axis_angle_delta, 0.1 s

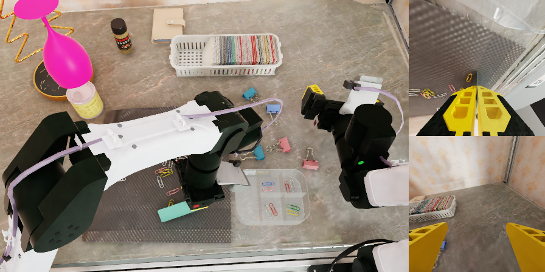R 365 -309 107, 96 -12 -25, -15 -98 -12, 93. L 165 6 45, -27 18 -95, -94 -28 22, 1. Camera -21 -11 703, 45 -1 -89, -5 -100 -1

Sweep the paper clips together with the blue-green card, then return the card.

right position: 0.0 0.0 0.0
left position: 5.4 1.2 0.3; rotation: 0.08 -0.93 -0.35 6.7; gripper: 0.0
